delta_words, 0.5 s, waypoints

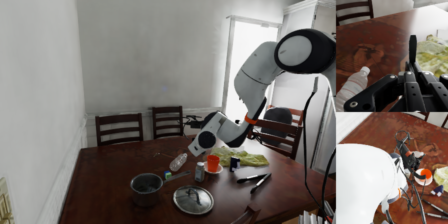R 222 384 945, 19 37 91, 98 -3 -19, 7. Camera 601, 1 22 98, 100 -3 0

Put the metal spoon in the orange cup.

R right 79 down 27 away 49 tipaway 8 cw 1 close 7
